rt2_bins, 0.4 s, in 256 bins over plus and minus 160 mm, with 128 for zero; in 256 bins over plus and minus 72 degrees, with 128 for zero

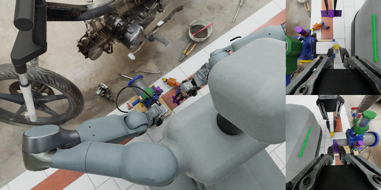R 180 -47 263, -6 71 -71, 100 6 -2, 14. L 161 42 228, 0 -50 -86, -100 -5 3, 18. Camera 48 229 1376, 21 -13 -97, -53 -84 0

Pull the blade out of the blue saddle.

0 128 128 128 128 128 128 255 123 151 136 125 133 140 255
